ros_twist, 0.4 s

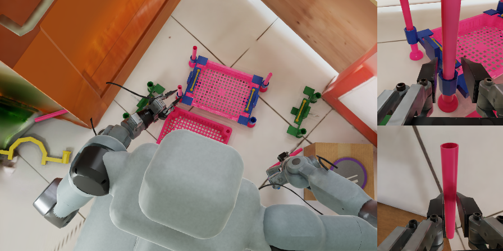R 256 -273 81, 19 5 -98, 61 78 16, 15. L 348 172 100, 83 -45 -32, -48 -88 -3, 27. Camera 1 -3 1792, 15 6 -99, 37 -93 0

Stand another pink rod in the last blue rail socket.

right_twist: {linear: {x: 0.074, y: 0.060, z: 0.077}, angular: {x: 0.66, y: 0.25, z: -0.90}}
right_gripper: {position: 0.000}
left_twist: {linear: {x: 0.000, y: 0.000, z: 0.000}, angular: {x: 0.00, y: 0.00, z: 0.00}}
left_gripper: {position: 0.028}
